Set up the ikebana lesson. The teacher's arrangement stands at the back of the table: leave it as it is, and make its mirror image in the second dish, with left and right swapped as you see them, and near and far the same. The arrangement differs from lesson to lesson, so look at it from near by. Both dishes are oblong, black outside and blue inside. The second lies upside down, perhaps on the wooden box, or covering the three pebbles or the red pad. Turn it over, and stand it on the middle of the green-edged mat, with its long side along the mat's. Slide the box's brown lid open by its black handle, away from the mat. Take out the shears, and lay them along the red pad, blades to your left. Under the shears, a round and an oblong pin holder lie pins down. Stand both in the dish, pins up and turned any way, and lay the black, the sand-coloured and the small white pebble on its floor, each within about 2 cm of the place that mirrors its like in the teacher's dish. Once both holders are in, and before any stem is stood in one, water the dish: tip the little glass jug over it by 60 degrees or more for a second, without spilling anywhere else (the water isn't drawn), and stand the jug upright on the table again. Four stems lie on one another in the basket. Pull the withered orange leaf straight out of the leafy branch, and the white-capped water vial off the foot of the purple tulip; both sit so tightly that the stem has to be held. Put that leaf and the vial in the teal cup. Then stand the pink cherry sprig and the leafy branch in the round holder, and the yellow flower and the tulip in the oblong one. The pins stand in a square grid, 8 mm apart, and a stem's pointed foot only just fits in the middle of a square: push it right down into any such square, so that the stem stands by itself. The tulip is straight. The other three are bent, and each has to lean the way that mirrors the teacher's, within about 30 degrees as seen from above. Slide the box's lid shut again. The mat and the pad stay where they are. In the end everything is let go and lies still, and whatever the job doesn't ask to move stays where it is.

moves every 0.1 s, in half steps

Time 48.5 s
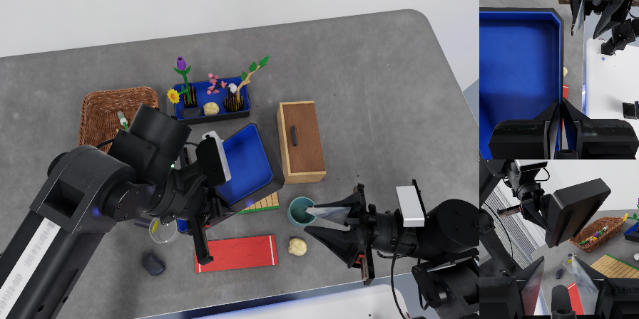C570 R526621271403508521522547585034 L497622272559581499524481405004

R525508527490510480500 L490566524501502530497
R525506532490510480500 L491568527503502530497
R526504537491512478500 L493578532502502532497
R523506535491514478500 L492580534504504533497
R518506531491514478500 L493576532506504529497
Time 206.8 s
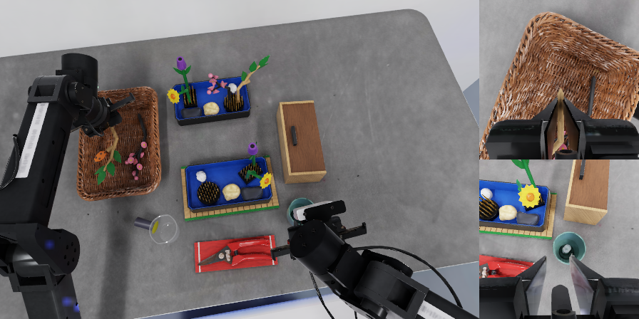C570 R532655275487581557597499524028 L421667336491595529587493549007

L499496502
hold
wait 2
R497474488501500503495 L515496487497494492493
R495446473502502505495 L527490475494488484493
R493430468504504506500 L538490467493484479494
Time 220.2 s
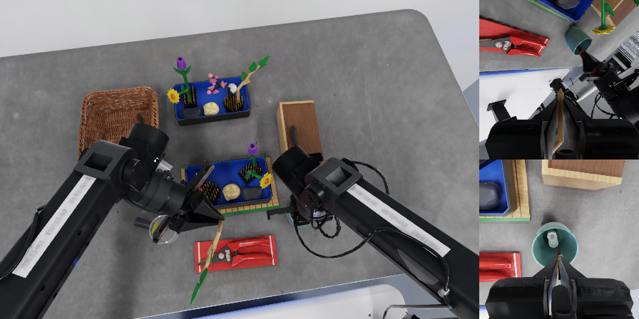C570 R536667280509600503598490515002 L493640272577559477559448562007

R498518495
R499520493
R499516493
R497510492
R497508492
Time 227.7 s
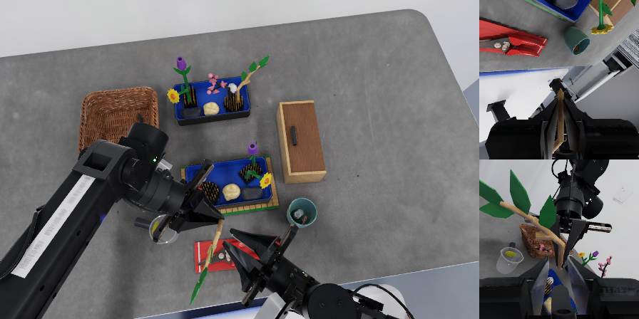C570 R494634266420506559545441567023 L493640272577559477558448562007

R485494513
R485500513
R488502512
R491500509
R489498508
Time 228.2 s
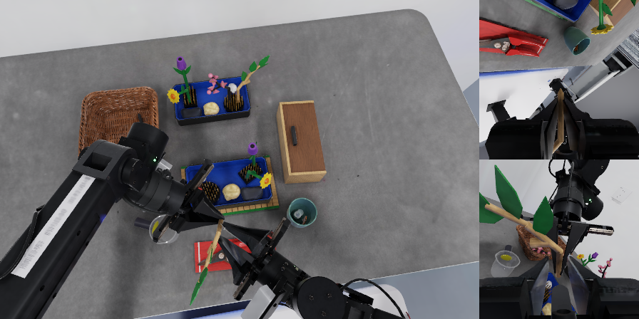C570 R491634268420506560546441567023 L493640272577559477558448562007

R488500507
R489502508
R493500505
hold
R500500500500500500476
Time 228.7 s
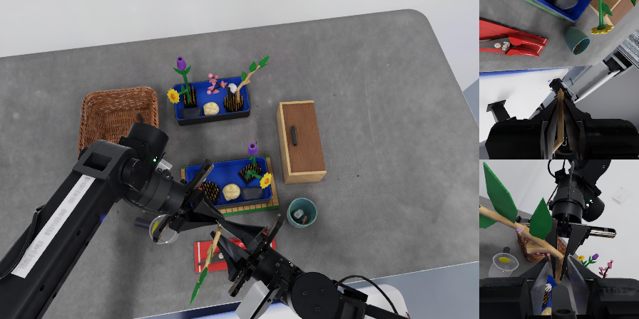C570 R489633270420506560546442567016 L493640272577559477558448562007

R500502500500500500476
R500502500500500500490
R500502500500500500493
R500502500500500500493
R500500500500500500493
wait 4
L500500500500500500516
L500502500500500500516
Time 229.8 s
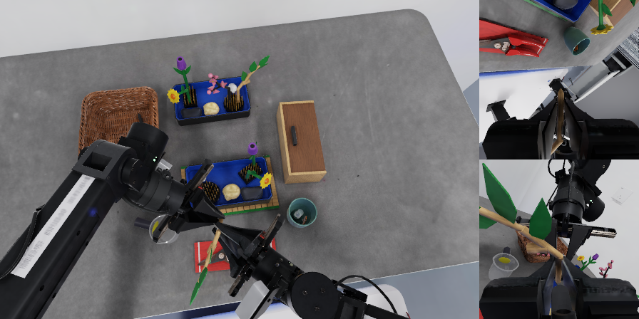C570 R489633270420506560546442567007 L493640273577559477558448562015

L500500500500500500512
hold
hold
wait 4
L482488505
L464474509
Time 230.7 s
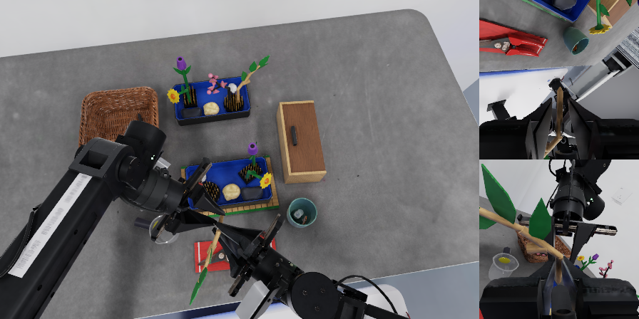C570 R489633270420506560546442567007 L491638273578559478558447562021

L449466513507500495500
L447464512511502490500
L456452518511498490509
L465440523511494490509
L468438525510490489505
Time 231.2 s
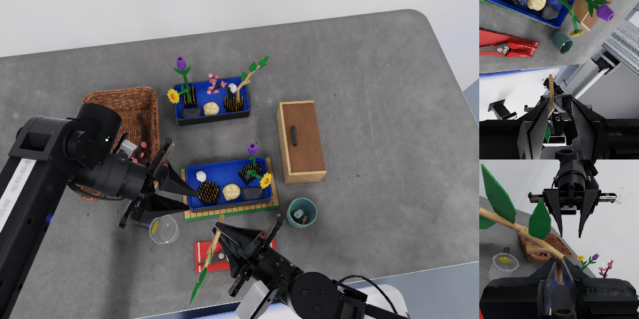C570 R489633270420506560546442567007 L480626279582555486552438559029

L479458516505494494500
L491484505537522491500
L500500500572548488500
L502502501596562486500
L502502501603564485500
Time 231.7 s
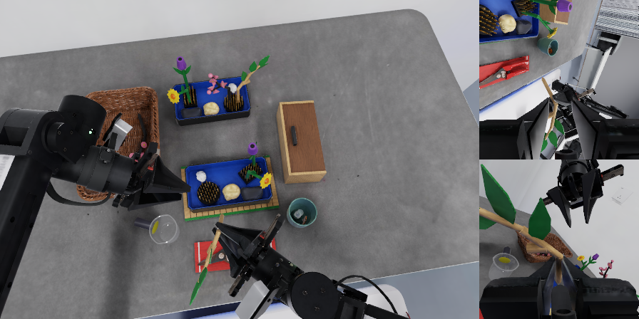C570 R489633270420506560546442567007 L478623280584554488555417512029

R497508512493514505493 L500500500604566486500
R493516523488528512493 L500500500604566486500
R493514532482538518493 L500498500605566484500
R494508535482542523493 L502498501605566484500
R494508535482542523493 L502500501605566484500
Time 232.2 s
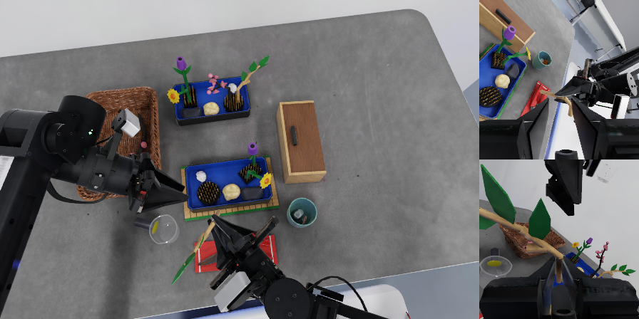C570 R487638275436507576565452559007 L478623279584554488528439426029

R495512533481540520493 L502500501604566486500
R495512529482536518493 L485518517574538489500
R497514525484532515493 L469538532543510490500
R499516521488528512493 L463544540523494489500
R497514521488528512493 L465542541519490489500
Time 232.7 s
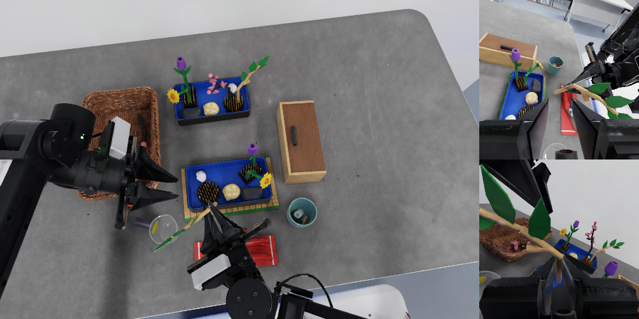C570 R485640281456510589583466544007 L472631284586552496510475404029

R497516521488528512493 L465542541520488487500
R498516519488526512493 L465542541519488489500
R498518519488526512493 L466542543519488489500
R497516521488528512493 L466544543519490489500
R498516519489528510493 L465544541516490490500
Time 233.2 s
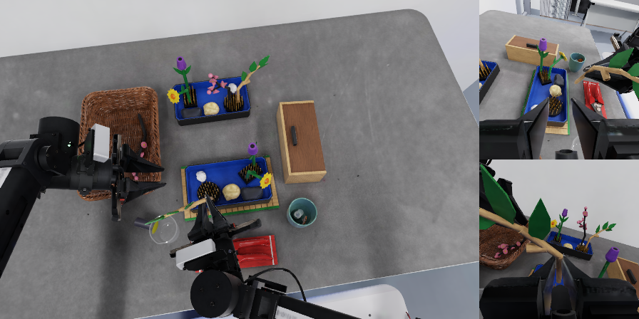C570 R483643286474515595593478529007 L463642293589545511519486403029

R499518520489528510493 L463544540516488490500
R499520520488528512493 L462544542517488488500
R500520518489526510493 L464544543517488488500
R502520519487528509493 L465544541517488488500
R501520521487528509493 L462544542517488488500
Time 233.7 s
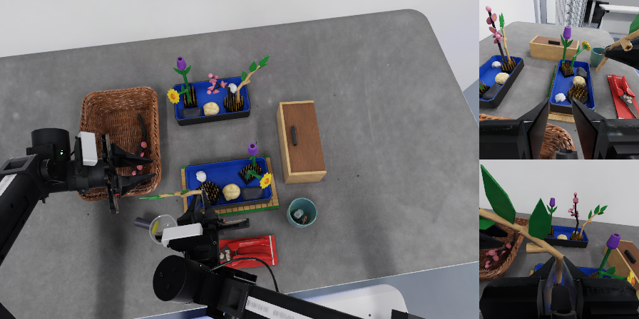C570 R481646290492524597599488511007 L454654302590537525528497404029

R502520519489528508493 L463542540516490490500
R506516512494518504493 L479524525510494494500
R505516513492524507493 L494506508504498495500
R499518524488534512493
R504528524487534509493
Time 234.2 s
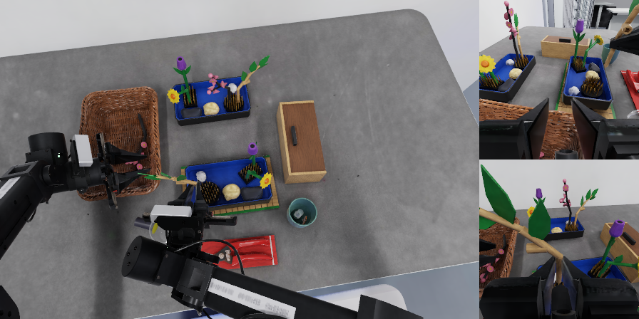C570 R478649295508533594600497492007 L450659306589533530532501405029

R512534517488528506493
R509526509494520504493
R507524503497510501493
R504522502
R504522502
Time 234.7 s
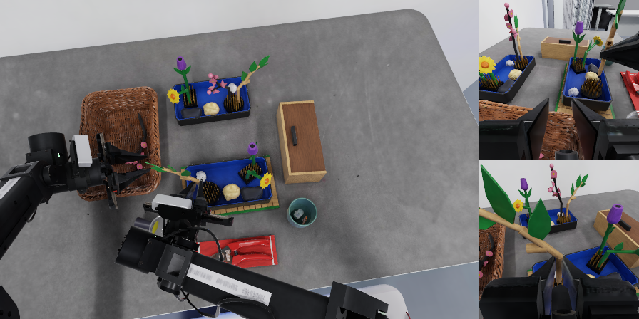C570 R479653296517537591598500482007 L450658306590532530532501405029

R504524502
R502524501
R501524503499504497493
R504518502
R504510500
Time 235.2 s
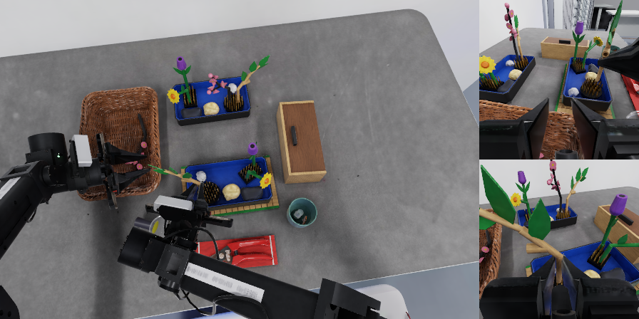C570 R479657296518538591598500481008 L450658306590532530532501405029

R504504502
R504504502
R504504502
R504504502
R502504501
hold
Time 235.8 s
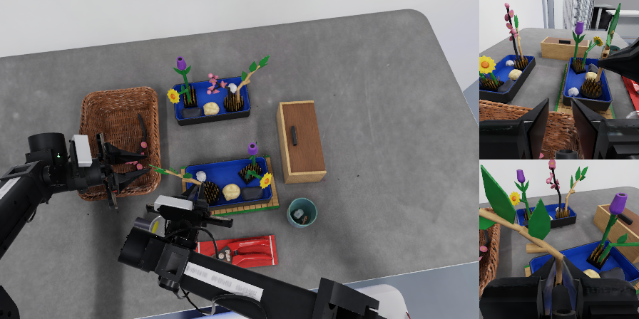C570 R479658296518538591598499480008 L450658306590532530532501405029

hold
hold
hold
R500504500504506500493
R498510499508512502493
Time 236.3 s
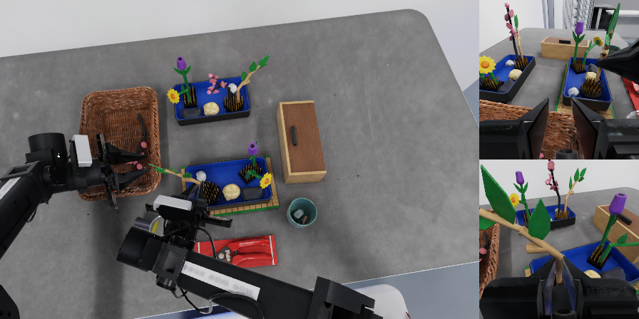C570 R479658297521536591598500478008 L450658306590532530532501405029

R501512498506512501493
R502512496504508500493
R501510498504506500493
R501508498
R502510496
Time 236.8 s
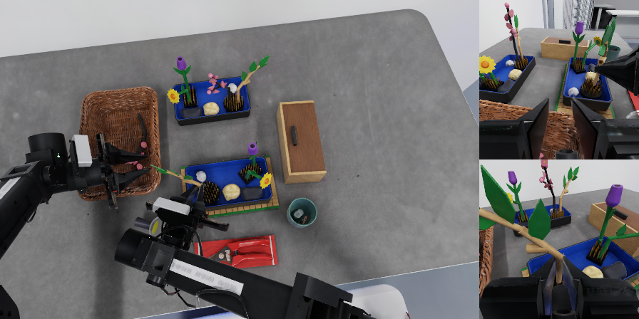C570 R479661297526533591596501472008 L450658306590532530532501405029

R499512497
R499512497
R499514497
R499516497
R501516498
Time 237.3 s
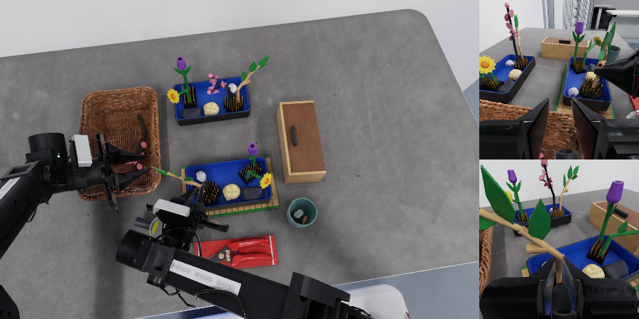C570 R479662297526532591596501472008 L450658306590532530532501405029

R501520498
R498520499
R498516499
R501516498
R501518498
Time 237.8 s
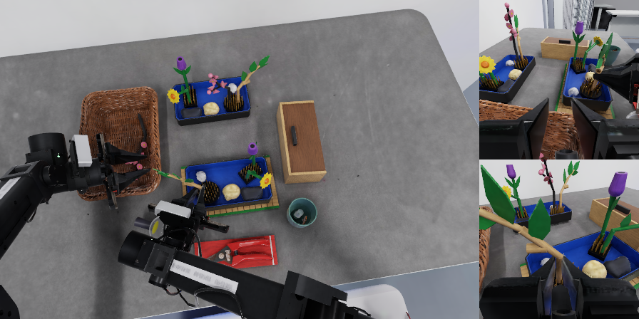C570 R479666297526532591596501472008 L450658306590532530532501405029

R501518498
R501512498
R501508498
R501506498
R501506498
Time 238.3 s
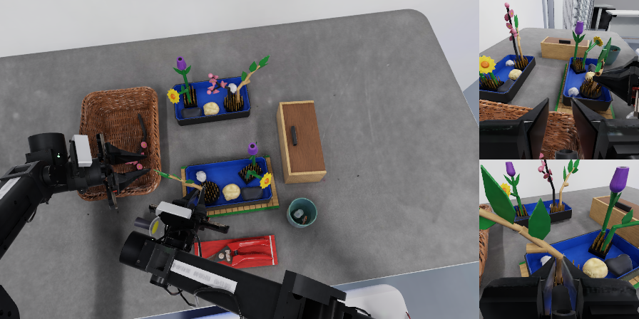C570 R479667297526532591596501472008 L450658306590532530532501405029

R501506498
R501504498
R501504498
R500504500
R500504500
R500504500
R500504500
R500504500
hold
R498504499
R500502500497500501514 L494504508510506511491
R500502500497500501513 L489508519521512526491
R500500500500500500509 L483512521526516533494
R500490500 L485516517526518535500
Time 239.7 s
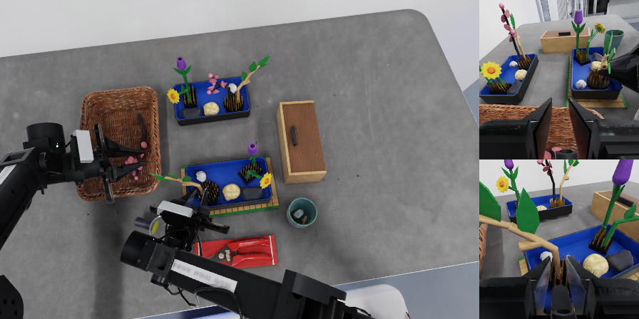C570 R479669296525535590596501472019 L448659310587540529524517404021

R495484482505500498500 L486518515526518535500
R489478463 L485516517527518535500
R483474447 L484514519527516535500
R485474444 L484516519526516535500
R496482467 L484516519525518536500
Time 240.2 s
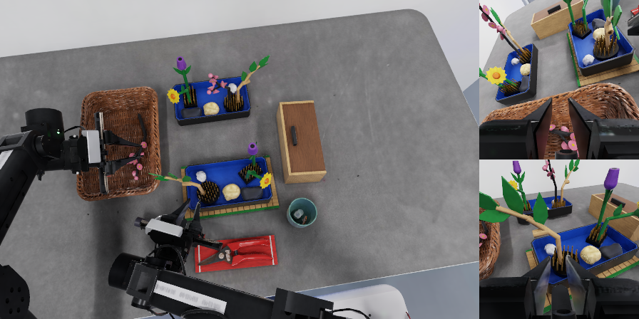C570 R475665287525534591596500473019 L444662315578555528503542409021

R503490488 L484516519525518536500
R502492501 L482514518526518535500
R501492503 L481514520526516535500
R499494502 L481514520526516535500
R499494502 L482514523527516535500
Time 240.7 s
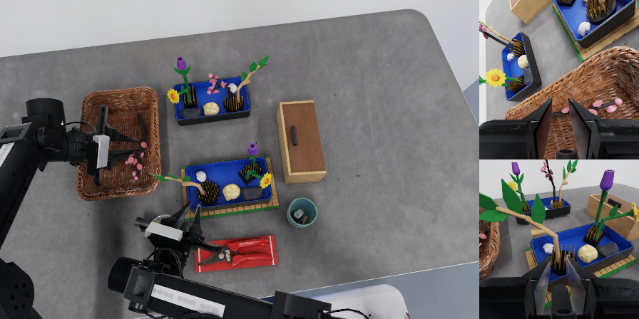C570 R476664286526534591596500472019 L440665320566568531478557421021

R500494500 L483512525527518535500
R500496500 L481510526527518535500
L482510524527518535500
L482512524527516535500
L482512524527516535500
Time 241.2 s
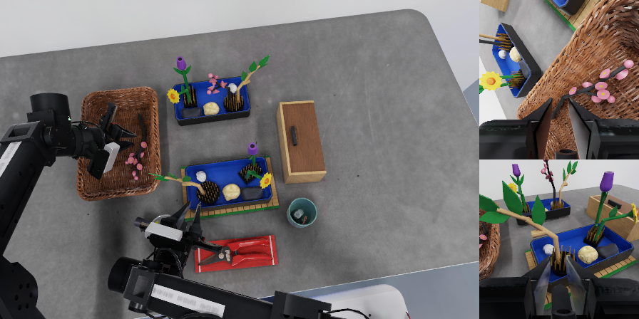C570 R476664287526533591596500472019 L437667325554576538455563437021

L482508524527516535500
L482504524526516533500
L483504521524514529500
L485502517519510525500
L488502516518510522500
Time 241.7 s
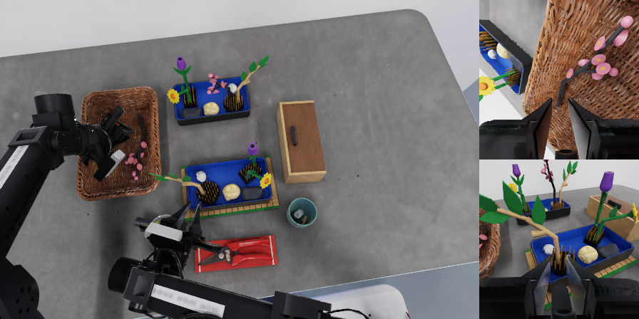C570 R476664286526533591596500472019 L433669330541578547433561457021

L488500516516510521500
L488502516516508521500
L489502513514506518500
L492500507507504512500
L496496505504502506500
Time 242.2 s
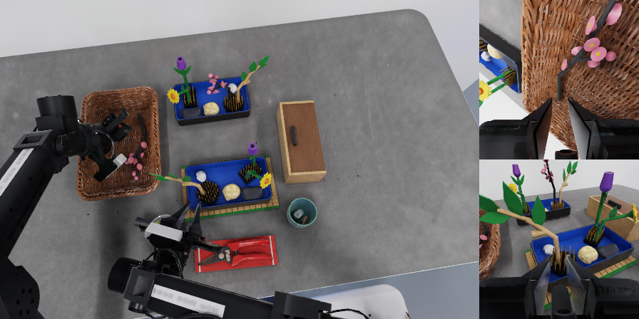C570 R476664286526533591596500472019 L431670333535578552425556466021

L496496503
L496496503
L496496503
L496496503
hold
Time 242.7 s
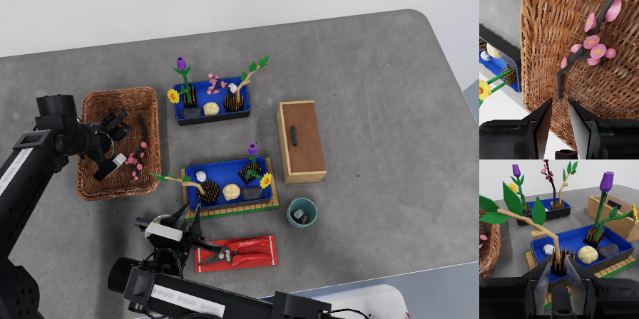C570 R476664286526533591596500472019 L431670333535578552424556467021

hold
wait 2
L510516511497498507494
L519532525491498514494
L523546527489500513500
L517548519490500506500
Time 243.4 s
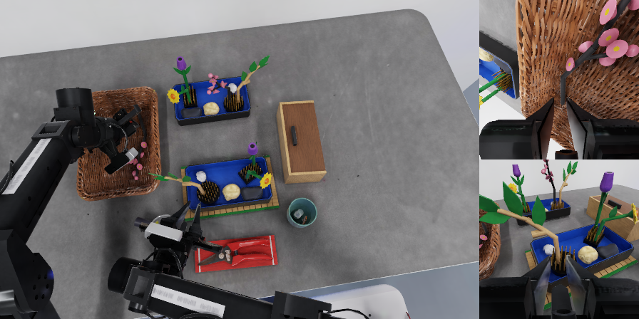C570 R476664286526533591596500472019 L434674338529582550420549466016

L507542517495498502500
L507536517
L507528517
L506522514
L503514508
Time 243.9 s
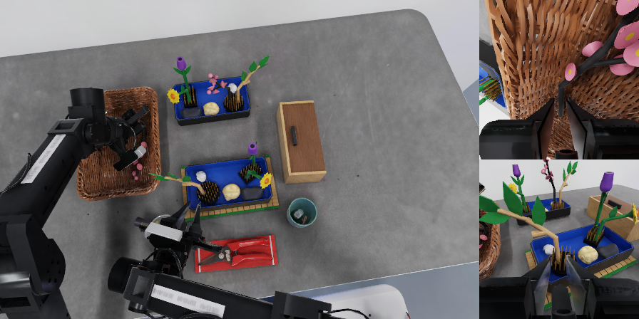C570 R476664286526533591596500472019 L436680341528583549420548465016

L501510503
L500510500498498499484
L500510500498498499484
L500510500498498499494
L500510500498498499494
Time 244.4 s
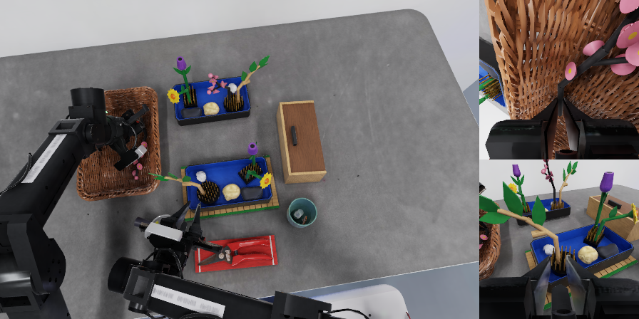C570 R476664286526533591596500473019 L436680341528583549420548464007

L500508500500500500494
L501496498
L501484498
L500462496
L500442496
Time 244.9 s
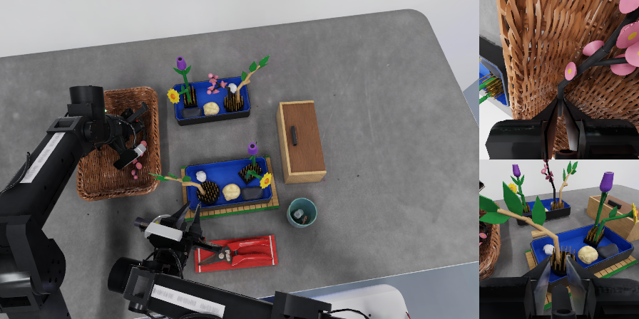C570 R476664286526533591596500473019 L436678341528583548420548464007

L501424498
L501420498
L501448494
L501478494
L500494496
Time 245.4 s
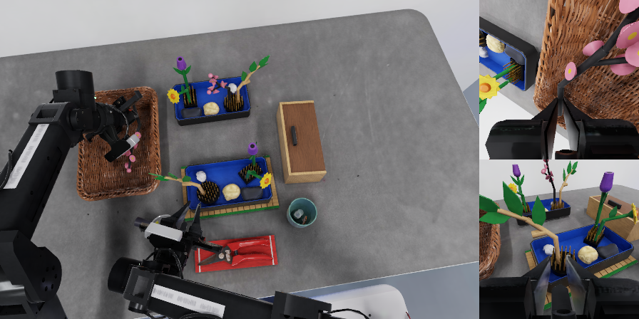C570 R476664286526533591596500473019 L436667341528583549420548464007

L501494498
L501492498
L501492498
L500494500
L500492500
L500494500
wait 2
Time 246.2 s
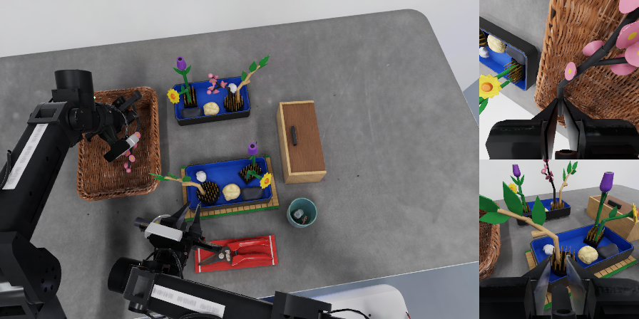C570 R476664286526533591596500473019 L436666341528583549420548464007

hold
hold
R522500482496486498511 L500500500489468481494
R544500464493472497511 L500500500478438463494
R521496470492476503505 L500500500480448468494
R516500472490474502500 L502500501480442464494
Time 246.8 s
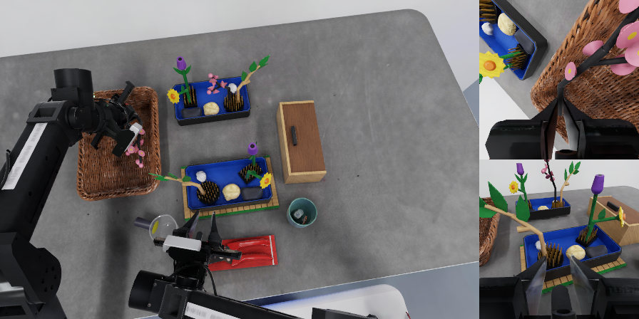C570 R484663281515535592599498485029 L436665341528583549443555439007

R539510465487468496500 L500504500475428455494
R543504465487460496500 L500506500470414448494
R535500474487458500500 L501502503469410445494
R534502490486458498500 L501500503469410445494
R533500500486458498500 L502502501467410444494
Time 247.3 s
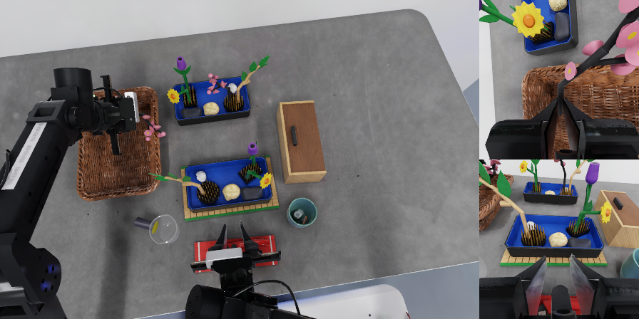C570 R498664275491545589599493514029 L436665340528582549515547413007

R530498506488456497500 L502506501467410444494
R530498508488456497500 L502508501467410444494
R530496508488456497500 L501506503467410444494
R530496506487454498500 L501504503469408445494
R525496508491458500500 L513480491485438462494
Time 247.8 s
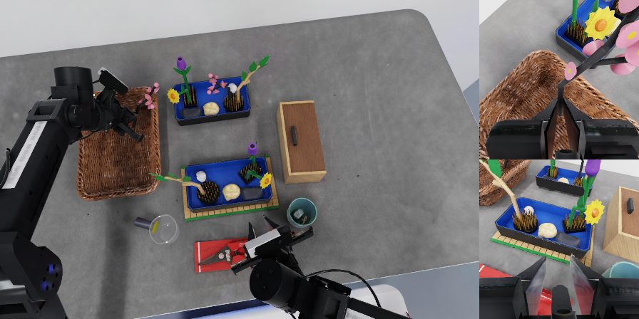C570 R510665278468556577590492544029 L437666339528583548580507441007

R517494506494462499500 L524454478501466480494
R514492507494466499500 L530432479511484490494
R515492514494466499500 L534430481516488494494
R518496518494466499500 L534438476513486495494
R515496519494466499500 L531442477513486495494
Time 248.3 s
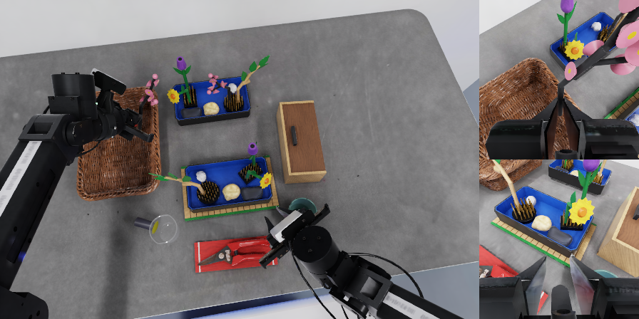C570 R518665282454562563578494563029 L445652332528578557588503453007

R516494528494464499500 L536446475518486495494
R518490537494462499500 L541454471519484493494
R509486536497466501500 L536460475519484493494
R509488536497466501500 L542468473519482493494
R513488542496464500500 L545476466521480493494
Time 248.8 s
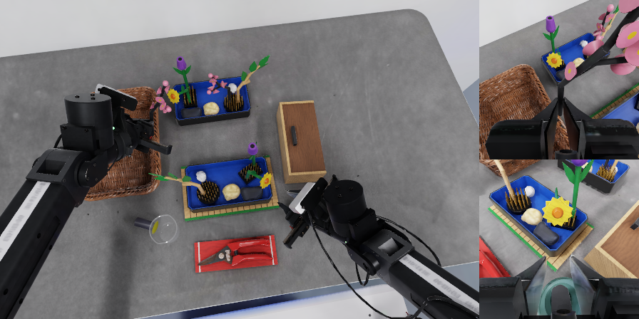C570 R525666291444568547563498578029 L455644322524570568593504463007

R514486540496466500500 L545480466521480493494
R502488519499474502500 L546480469524480492494
R492490503503484504500 L547484467524478492494
R487488498504492506500 L548486465525478490494
R488486503505494507500 L549490464525478490494
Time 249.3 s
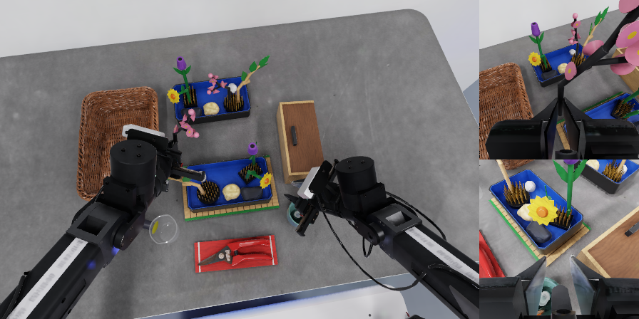C570 R527666295441571539554499584029 L468643311518558579597504475007

R488486503505494507500 L547496463525478490494
R488486503505494507500 L542500467525478490494
R492490503503496504500 L542508469523478489494
R496494503 L540516468523478489494
R497496501 L537522469522478491494
